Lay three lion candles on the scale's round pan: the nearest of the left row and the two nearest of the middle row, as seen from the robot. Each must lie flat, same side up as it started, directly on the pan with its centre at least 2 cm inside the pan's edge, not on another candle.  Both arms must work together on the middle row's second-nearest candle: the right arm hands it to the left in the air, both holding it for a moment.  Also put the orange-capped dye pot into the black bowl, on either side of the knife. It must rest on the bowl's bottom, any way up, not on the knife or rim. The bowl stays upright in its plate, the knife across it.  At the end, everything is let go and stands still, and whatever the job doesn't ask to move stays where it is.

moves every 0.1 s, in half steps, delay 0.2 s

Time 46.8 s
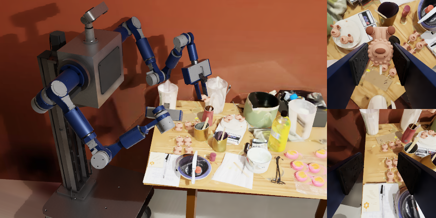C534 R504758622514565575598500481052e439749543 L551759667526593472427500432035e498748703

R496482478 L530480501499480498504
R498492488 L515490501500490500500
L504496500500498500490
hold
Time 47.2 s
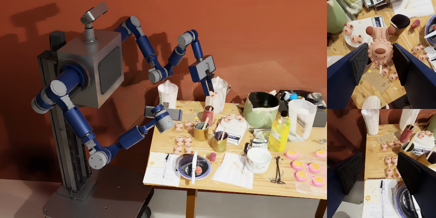C534 R504754617514564575598500481052e439747540 L558755668531592477439500420035e501743701

L500500500500500500504
L506504498500498500500e502498499
L523514493500492500490e503498503
L548528491501482502490e507496506
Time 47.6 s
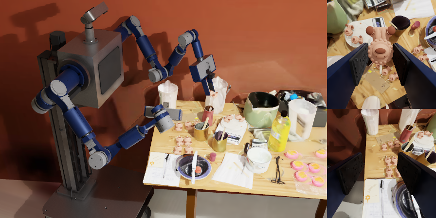C534 R504754617515564575598500481052e439747539 L559755668531592477440500420035e501742701

L569546489501476502504e510494509
L582560491502472499500e511496511
L587574497502470499490e513496512
L587584504500468500490e514496514
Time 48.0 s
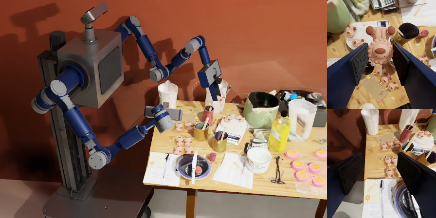C534 R504754617515564575598500481052e439747539 L568761665532593481449500414035e502742702

L583592510500468500504e514494514
L572592516501472497500e514494514
L559586521501476497490e511496513
L546576521499480498490e511496511
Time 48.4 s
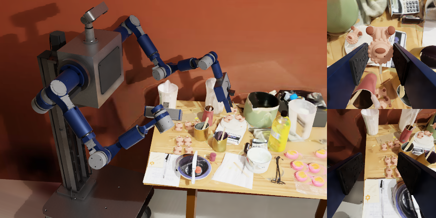C534 R504754617515564575598500481052e439747539 L588781666536593490473500404035e505741705

L532558518498486501504e507496508
L519536512500492500500e506496504
L508512505500496500490e501500502
hold
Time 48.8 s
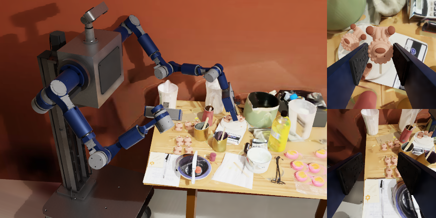C534 R504754617515564575598500481052e439747539 L596796670537593495486500401035e507740707

L500498500499500498504
hold
L500500500500500500490
hold
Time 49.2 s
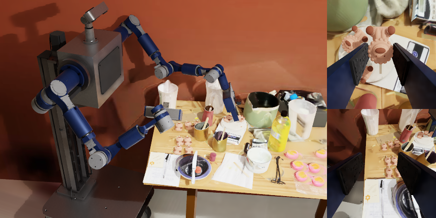C534 R504754617515564575598500481052e439747539 L597796670539592495487500401035e507740707

L500500500500500500504
hold
L500500500500500500490
L498510501
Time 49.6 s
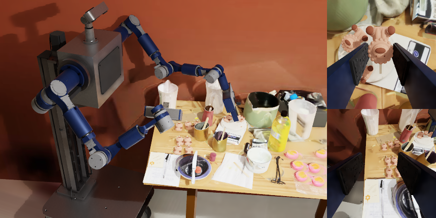C534 R504754617515564575598500481052e439747539 L597796670538592495487500401035e507740707

L496522501500502500504
L496518501
L496520501500502500490
L498526501
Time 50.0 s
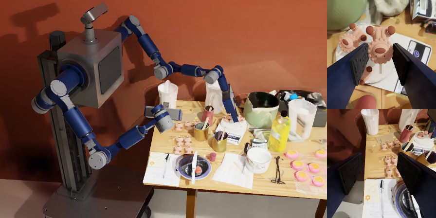C534 R504754617515564575598500481052e439747539 L597798670538592495487500401035e507741707

L500520500500500500504
L500520500
L500524500500500500490
L498516501500500500514
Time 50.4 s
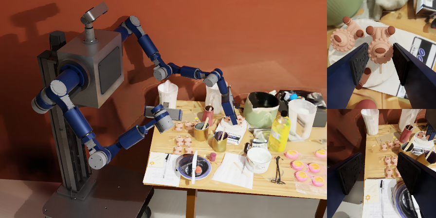C534 R504754617515564575598500481052e439747539 L596802670538592494486500401035e506743708

L498506501501500502506
hold
hold
hold
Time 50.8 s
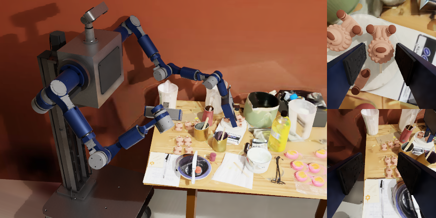C534 R504754617515564575598500481052e439747539 L596806670538593495486500401043e506743708

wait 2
L500482500
L500462500
L502442499
L502430499
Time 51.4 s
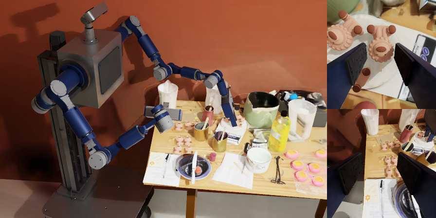C534 R504754617515564575598500481052e439747539 L596803670537593495486500401042e506742708

L495408504
L488394507
L467400519500490504528
L445412531502480510528
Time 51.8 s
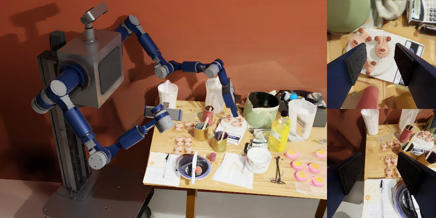C534 R504754617515564575598500481052e439747539 L595786671537593495486500401042e508738707

L449436530502482510510
L460454524500488506500
L479478512499494503500
L494494502
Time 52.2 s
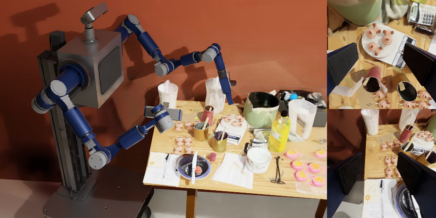C534 R504754617515564575598500481052e439747539 L586769677533594500497500400070e508734704

hold
hold
hold
hold
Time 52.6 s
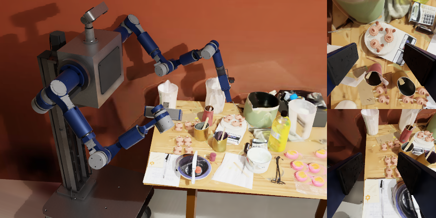C534 R504754617515564575598500481052e439747539 L585767678532595500499500400070e508734703

hold
hold
hold
hold
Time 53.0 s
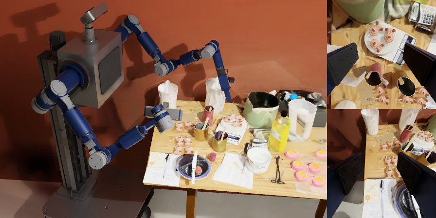C534 R504754617515564575598500481052e439747539 L585767678532595500499500400070e508734703

hold
hold
hold
hold
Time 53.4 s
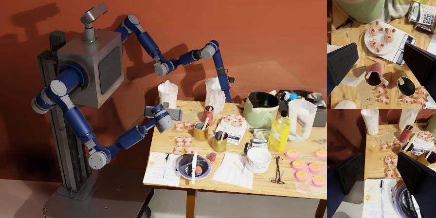C534 R504754617515564575598500481052e439747539 L585767678532595500499500400070e508734703

hold
hold
hold
hold
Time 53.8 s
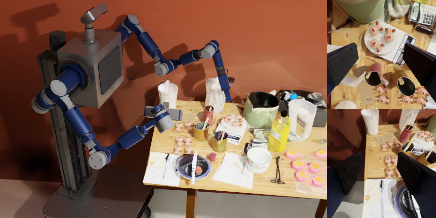C534 R504754617515564575598500481052e439747539 L585767678532595500499500400070e508734703

done
